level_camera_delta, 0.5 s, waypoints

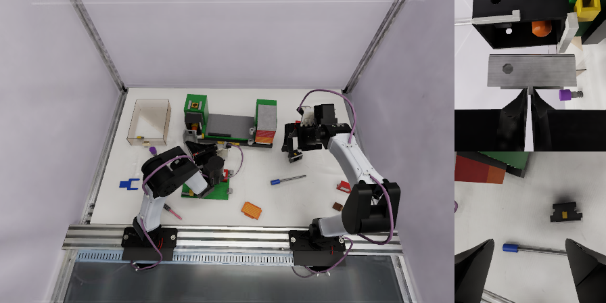R 254 818 489, -32 82 47, 94 24 24, 89. L -152 841 519, -43 1 90, -4 100 -3, 5. Camera 956, 0 87 50, 100 1 0

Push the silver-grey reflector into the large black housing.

R500500500500500500500 L507494509504503496495
